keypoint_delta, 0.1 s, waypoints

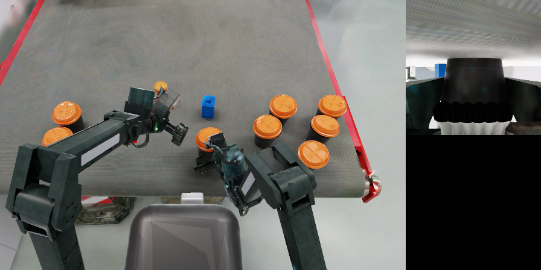R 35 815 484, -40 35 85, -91 0 -42, 67. L -79 701 505, 43 72 55, -79 1 62, 87. Camera 842, 1 84 55, 100 -2 0

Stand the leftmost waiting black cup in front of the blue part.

R498501501492499497511499506 L501500500498499500498500500
